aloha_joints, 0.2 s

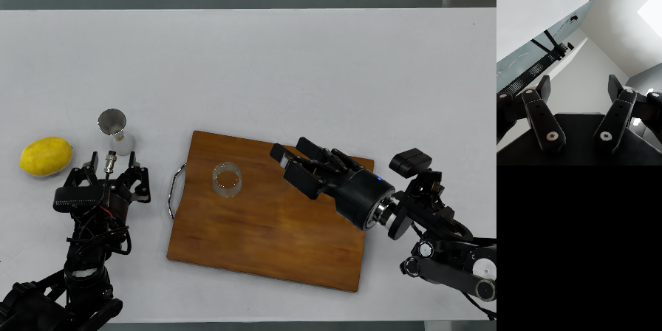R joints 57 -35 -8 89 -55 -22 16, 438 -52 236, 64 73 -23, -39 57 72, 70. L joints -22 19 -31 -71 119 8 35, 473 235 79, 87 0 -50, 0 -100 0, 61. Camera 87 7 1209, 31 0 -95, 0 -100 0
[-0.380, 0.333, -0.549, -1.244, 2.069, 0.144, 0.602, 0.69, 0.999, -0.617, -0.146, 1.545, -0.960, -0.386, 0.272, 0.80]

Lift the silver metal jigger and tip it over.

[-0.393, 0.315, -0.551, -1.202, 2.066, 0.148, 0.580, 0.69, 0.997, -0.617, -0.144, 1.543, -0.959, -0.385, 0.272, 0.80]
